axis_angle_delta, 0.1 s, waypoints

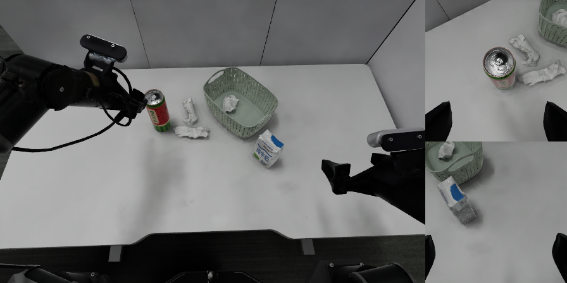R 209 -267 235, 70 14 -70, 14 -99 -6, 99. L 364 184 255, 55 -17 -82, -43 -90 -11, 75. Camera 23 4 678, 47 -1 -88, -2 -100 0

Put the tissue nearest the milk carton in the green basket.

right position: -4.6 -1.4 -0.3; rotation: 0.00 -0.99 -0.17 6.4; gripper: 10.0
left position: 3.4 -3.0 -1.3; rotation: 0.38 0.61 -0.70 0.6; gripper: 7.5
